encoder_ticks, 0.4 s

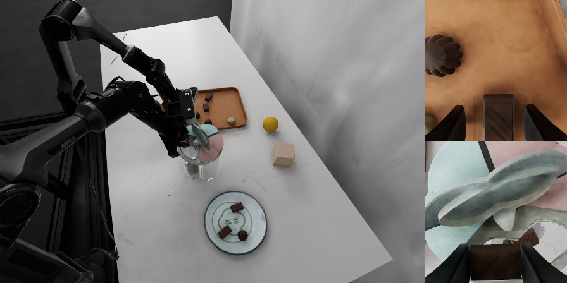R joints 41 98 -79 -17 56 61, 324 -54 172, 44 4 -90, -13 -99 -10, 35. L joints -14 107 -59 -8 30 14, 352 146 21, 25 -14 -96, -50 -86 -1, 40. Camera 282 -425 681, 18 54 -82, 95 -32 0
2517,3163,1150,1852,2690,2741,35,1892,3270,1376,1962,2384,2213,40

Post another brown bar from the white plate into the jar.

2517,3163,1160,1852,2691,2744,27,1891,3270,1376,1961,2382,2213,36
